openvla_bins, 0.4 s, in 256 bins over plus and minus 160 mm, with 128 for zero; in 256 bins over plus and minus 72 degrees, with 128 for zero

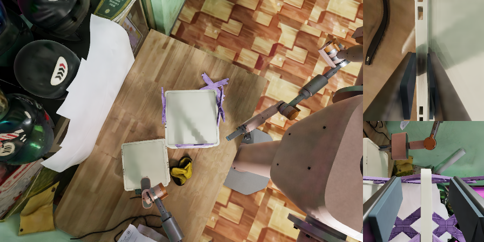R 230 77 1012, -85 52 -8, 0 -15 -99, 40. L -201 380 1218, -17 15 97, -11 -98 14, 9. Camera 1360, -1 -15 -99

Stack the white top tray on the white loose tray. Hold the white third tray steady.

128 128 128 128 128 128 131 135 130 157 128 128 128 0
